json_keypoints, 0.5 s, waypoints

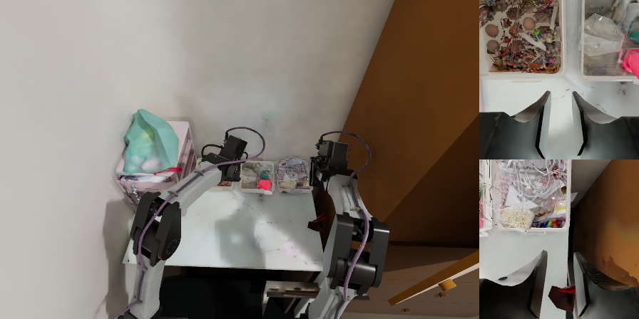R 473 -300 137, 71 0 -71, 0 -100 0, 32. L 490 22 126, 67 0 -74, -3 -100 -3, 25. Camera -92 -40 868, 67 3 -74, 4 -100 -1
{"right": {"points": [388.0, -300.3, 222.3, 472.8, -274.6, 137.3, 472.8, -326.4, 137.5]}, "left": {"points": [409.6, 21.8, 215.2, 489.1, -0.5, 125.3, 490.6, 44.5, 126.8]}}

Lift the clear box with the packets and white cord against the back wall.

{"right": {"points": [327.0, -291.8, 272.3, 421.5, -258.3, 198.5, 421.8, -324.8, 198.7]}, "left": {"points": [343.1, 26.6, 251.1, 437.8, -4.6, 177.1, 437.7, 59.2, 177.5]}}
